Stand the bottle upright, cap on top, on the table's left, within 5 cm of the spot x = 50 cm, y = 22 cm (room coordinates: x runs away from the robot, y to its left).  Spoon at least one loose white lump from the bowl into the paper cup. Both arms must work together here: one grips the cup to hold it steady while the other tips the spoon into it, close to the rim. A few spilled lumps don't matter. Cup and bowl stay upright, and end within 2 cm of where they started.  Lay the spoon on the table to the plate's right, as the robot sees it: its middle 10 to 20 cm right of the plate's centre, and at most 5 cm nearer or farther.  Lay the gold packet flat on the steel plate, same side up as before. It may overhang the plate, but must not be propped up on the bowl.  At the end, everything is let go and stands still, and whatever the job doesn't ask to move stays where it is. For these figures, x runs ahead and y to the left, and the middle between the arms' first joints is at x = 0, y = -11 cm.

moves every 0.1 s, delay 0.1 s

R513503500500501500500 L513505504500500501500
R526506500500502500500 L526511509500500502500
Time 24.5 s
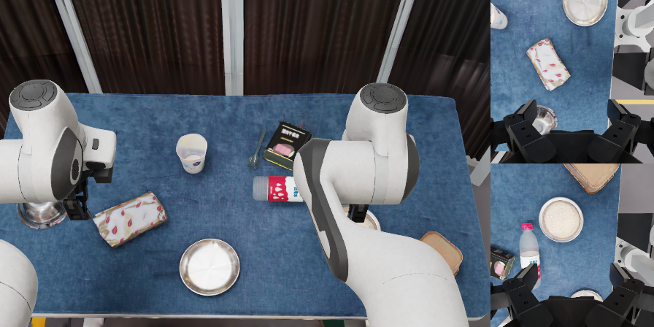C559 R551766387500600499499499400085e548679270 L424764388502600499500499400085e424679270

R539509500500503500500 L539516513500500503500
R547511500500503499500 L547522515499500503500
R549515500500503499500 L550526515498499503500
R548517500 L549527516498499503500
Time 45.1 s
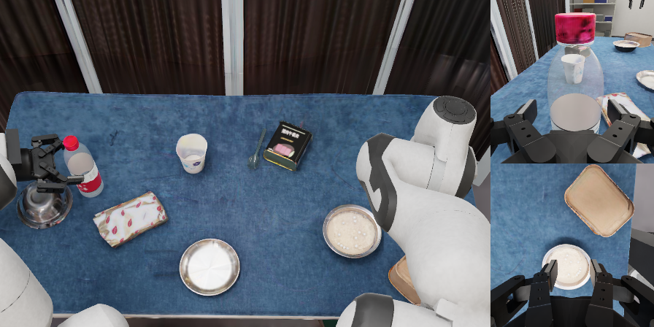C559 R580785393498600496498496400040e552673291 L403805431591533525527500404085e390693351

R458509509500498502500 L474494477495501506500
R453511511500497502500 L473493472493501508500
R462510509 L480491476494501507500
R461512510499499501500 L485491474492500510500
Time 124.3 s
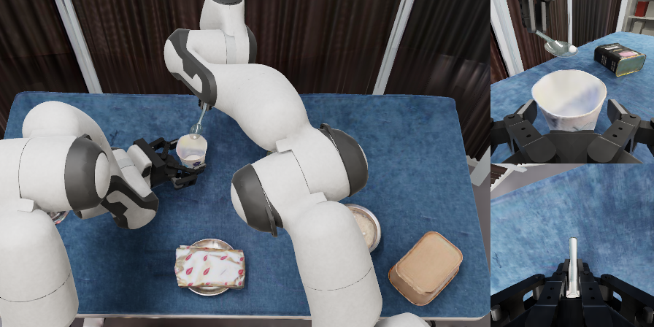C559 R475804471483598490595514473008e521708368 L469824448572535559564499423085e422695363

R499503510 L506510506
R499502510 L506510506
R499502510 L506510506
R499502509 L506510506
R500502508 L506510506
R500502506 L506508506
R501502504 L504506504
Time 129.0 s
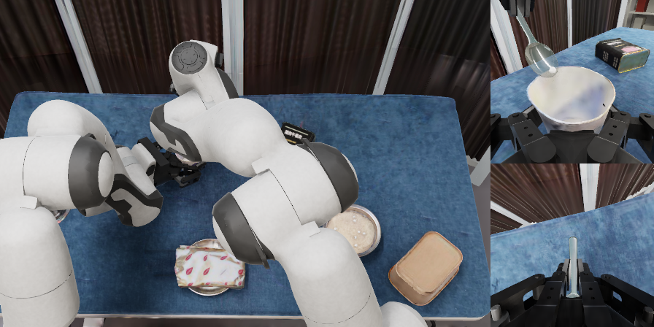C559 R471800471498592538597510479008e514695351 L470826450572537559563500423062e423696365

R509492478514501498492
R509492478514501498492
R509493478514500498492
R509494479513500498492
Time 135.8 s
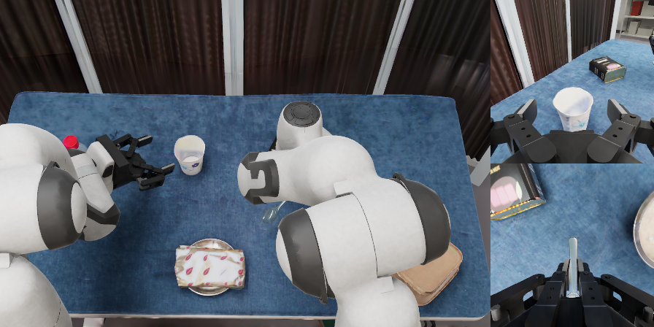C559 R527817416501600501571500430008e537676330 L453802436573537558562501422085e420679340

R491490462494502511492 L498495495
R490491460494503511492 L498495497
R489492456493504511492 L498496498
R489490464494503510492 L498497498
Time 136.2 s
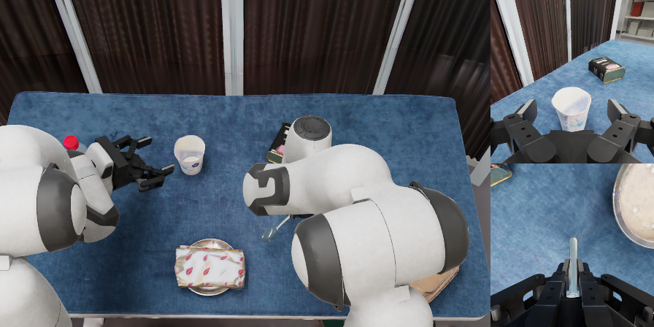C559 R527820404495600494568499427008e542675327 L453802436572537558563500422085e420678339

R489496466495503510492 L499497498
R488502470495503510492 L499497498
R489506472496502509492 L499497498
R489510482498500507492 L499497499
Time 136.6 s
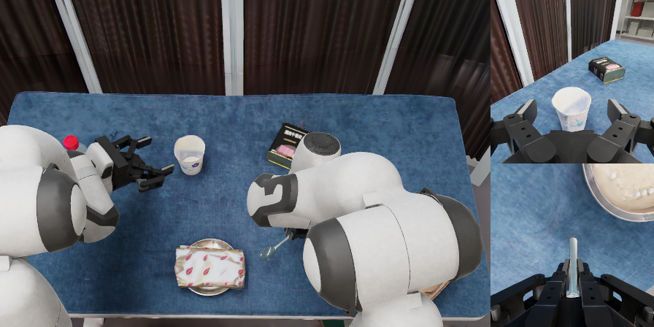C559 R526824391487598486562497422008e544674325 L453802436572537558563500422085e420678339

R490512493500498505492 L499497499
R492513502502497503492 L499497499
R494514507502496501492 L499498499
R495512508502495499492 L499499499
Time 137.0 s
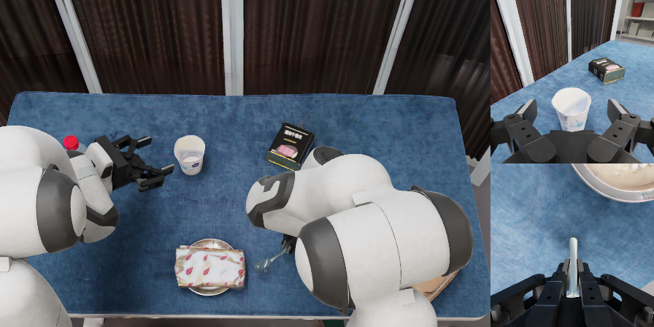C559 R525828387482597485560499420008e542674327 L453801435572537558563500422085e420678338

R493508510502495499492e485505512
R490505512502495500492e489505510
R489504513502496502492
R491503514502496502492
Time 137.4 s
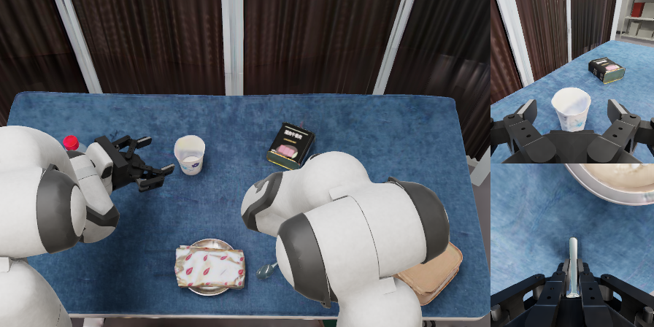C559 R526833385484598485561498421008e536676330 L453801435572537558563500422085e420678338

R492503515502496502492
R492502515502496502492
R492501514502496501492
R492500514502496501492
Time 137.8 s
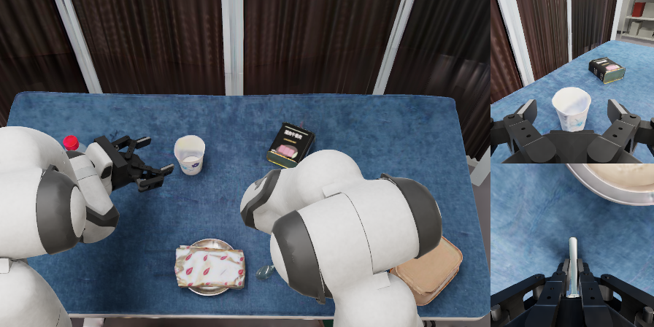C559 R526834385483598486561499421008e535677331 L452801435572537559563500422085e420678338

R492500514501496501492
R492500514501495501492
R492500514501495501492
R492500514501495501492
R492500514501495501492
R492500514501496501492
R492500514501496501492
R492500514501496501492
R493500514501495501492
R493500514501495501492
R493500514501495501492
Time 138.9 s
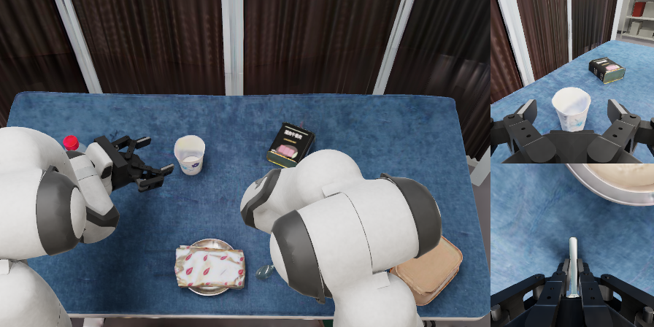C559 R526834386483598486561499420008e535677331 L452801435572537559563500423085e420678338

R492500514501495501492
R492500514501496501492
R494501509501497500540
R496502504501499500540
R497487504501499500540
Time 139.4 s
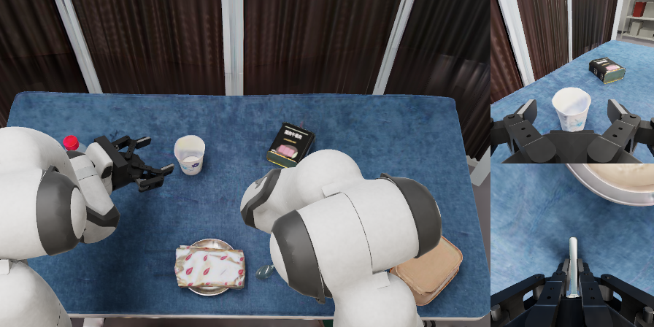C559 R526834385483598486560499420021e535677331 L452801435572537559563500423085e420678338

R496471505501498501540
R498454508501498501540
R495438510501498504539
R494425511502498507526
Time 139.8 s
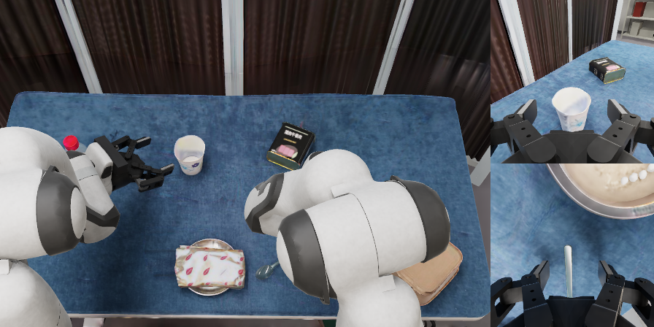C559 R529831387489598484560494420065e539676329 L452801435572537559563500423085e420678338

R499419512503499508513
R501435510503499508500
R501453508504499506500
R500470506503498503500
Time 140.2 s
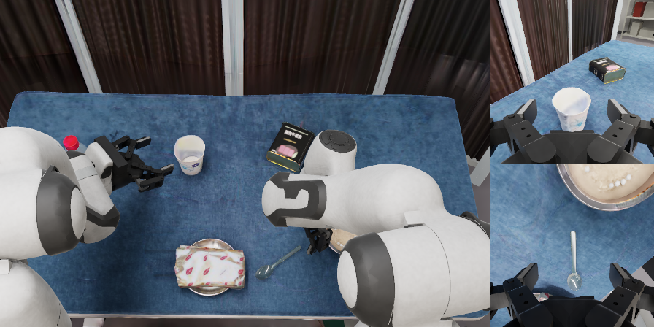C559 R529815389483597484560497420085e555672317 L452801435572537559563500423085e420678338

R500482503502497500500
R500487502502497499500
R500487503502497498500
R500487503502497499500
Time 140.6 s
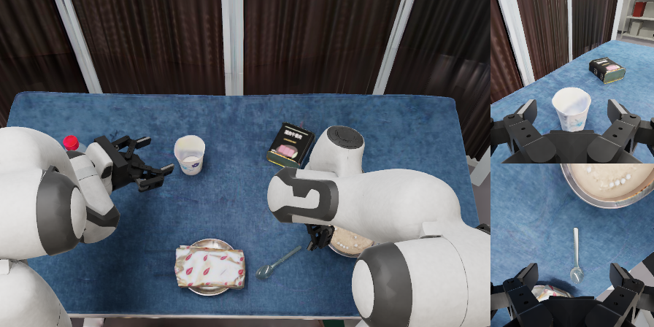C559 R529813389481597485559499420085e559672313 L452801435572537559563500423085e420678338

R500486503502497499500
R500486503502497499500
R500486503502497499500
R500486503502497499500
R500486503502497499500
R500486503502497499500
R500486504502498499500
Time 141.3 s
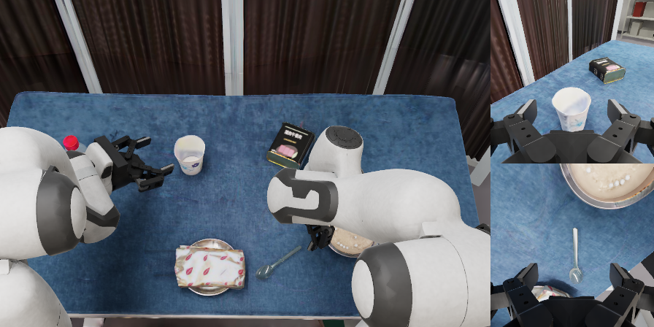C559 R529812389483597485561498420085e559672313 L452801435572537559563500423085e420678338

R500487504
R500490504
R501494503
R502496502
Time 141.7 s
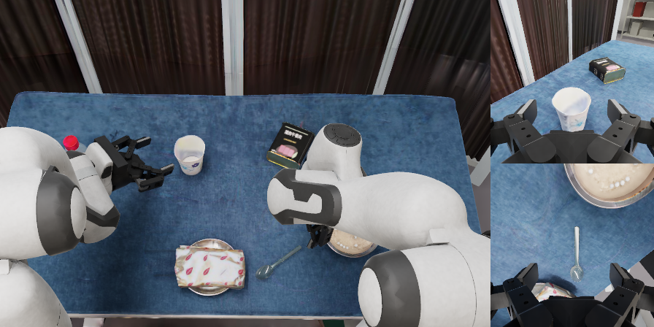C559 R529810390483597486561499421085e561672311 L452801435572537559563500423085e420678338

R502497502
R502497502
R501497502
R501497502
R501497502
R502497502
R502497502
R501497502
R501497502
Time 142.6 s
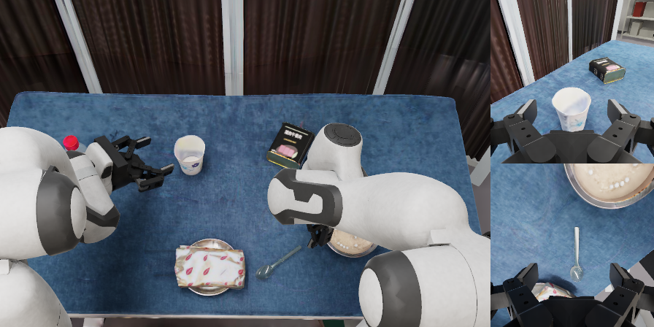C559 R529810390483598486561499421085e561672311 L452801435572537559563500423085e420678338

R501497502
R501497502
R501497502
R500497502
R500498501
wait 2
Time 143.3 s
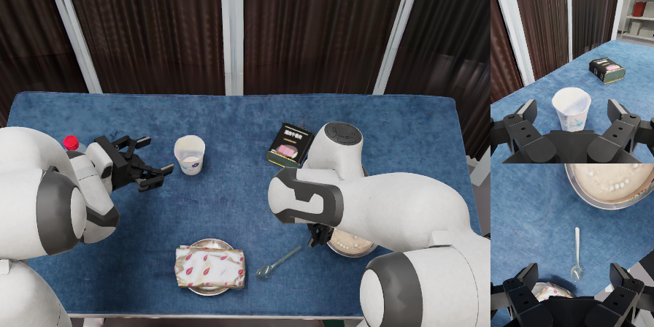C559 R529809390483598486561500421085e561672310 L452801435572537559563500423085e420678338

hold
hold
hold
hold
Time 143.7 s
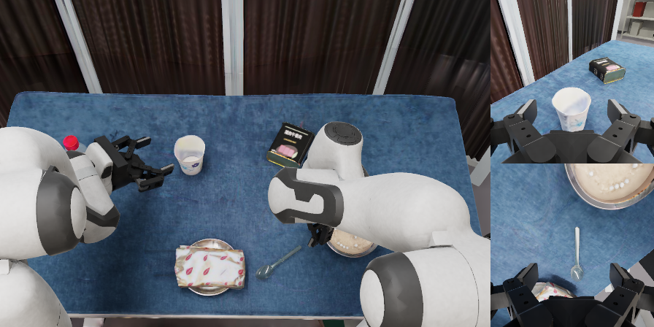C559 R529809390483598486561500421085e561672310 L452801435572537559563500423085e420678338

done
